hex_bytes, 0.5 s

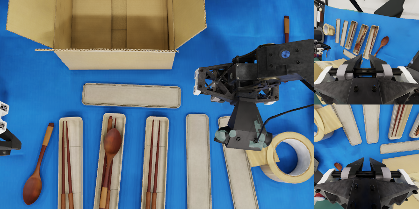R 149 589 151, -8 100 4, -99 -9 11, 17. L -240 498 32, 50 83 -24, -85 41 -32, 22. Camera 681, 2 98 21, 100 -2 0

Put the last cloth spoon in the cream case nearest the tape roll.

5FE6177E781C7F282EB717B58AA8D46DA738973A62
